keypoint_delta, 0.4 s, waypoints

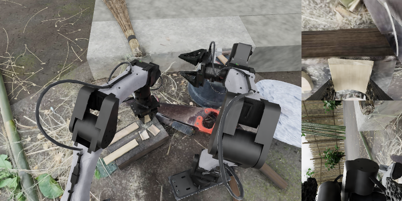R 115 509 497, -86 18 47, 14 98 -13, 74. L -16 708 386, 8 97 -21, 90 1 43, 32. Camera 795, 0 83 56, 100 0 0

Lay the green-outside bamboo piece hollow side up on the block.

R500500500499496501500504499 L500497500497500499505501503
